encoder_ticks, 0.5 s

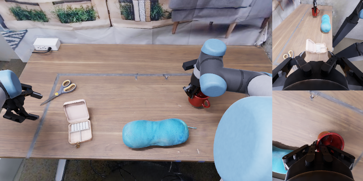R joints -190 -70 107 -127 -90 -30, 573 -216 92, 0 0 -100, 35 -94 0, 9. L joints -156 -81 109 -105 -130 109, 439 416 204, 11 -66 -75, -99 -17 1, 85. Camera 91 47 795, 58 0 -81, 1 -100 0
-116,1250,3267,600,1026,1703,9,273,1125,3289,848,566,3284,85

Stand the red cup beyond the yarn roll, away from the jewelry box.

-123,1251,3272,597,1026,1697,0,273,1125,3289,848,566,3284,85
